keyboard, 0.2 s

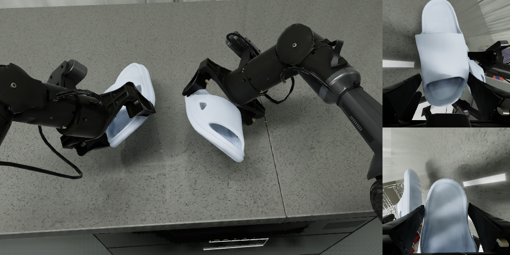R 30 544 381, -66 75 6, 73 65 -23, 92. L -107 499 311, 54 78 33, 76 -62 22, 96. Camera 636, 0 85 52, 100 0 0

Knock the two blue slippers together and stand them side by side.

R> d13 f2 w13 i7 q1 l12 x17 L> d5 f12 w13 i5 e7 j13 x17
